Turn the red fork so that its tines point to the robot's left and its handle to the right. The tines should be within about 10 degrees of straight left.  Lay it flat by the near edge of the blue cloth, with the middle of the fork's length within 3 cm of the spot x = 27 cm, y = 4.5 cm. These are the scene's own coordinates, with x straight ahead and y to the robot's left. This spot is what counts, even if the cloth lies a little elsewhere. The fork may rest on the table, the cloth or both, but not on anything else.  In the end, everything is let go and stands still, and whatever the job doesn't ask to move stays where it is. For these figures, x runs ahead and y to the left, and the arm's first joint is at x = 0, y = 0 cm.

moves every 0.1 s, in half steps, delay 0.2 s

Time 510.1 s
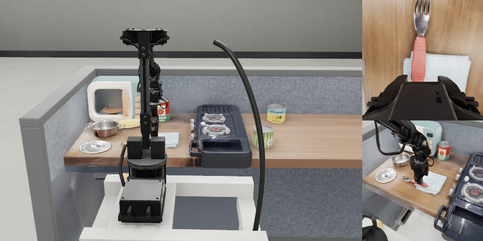C521 R482628545499599513503513401037

R510480507
R509494495
R510492498
R510492498
R508494497
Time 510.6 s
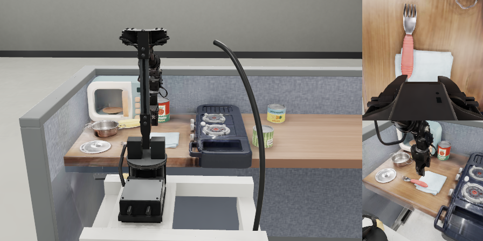C521 R482621548499599515503515401037

R508494497
R511494496
R510492498
R508492497
R510492498
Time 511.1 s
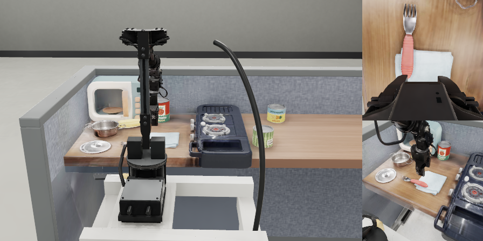C521 R482621548499599515503515401037

R510494498
R510494498
R508492497
R509494495
R509494495
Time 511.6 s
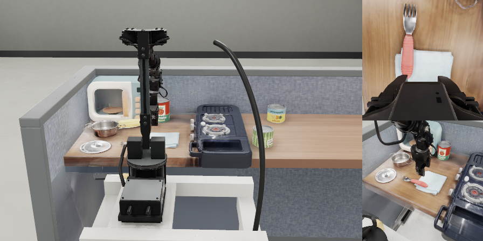C521 R482621548499599515503515401037

R508492497
R510492498
R510492498
R510492498
R510494498
R510494498
R508494497
R508494497
R511494496
R510492498
R508492497
R508494497
R508494497
R510492498
R511494496
R511494496
R508492497
R508492497
R510494498
done
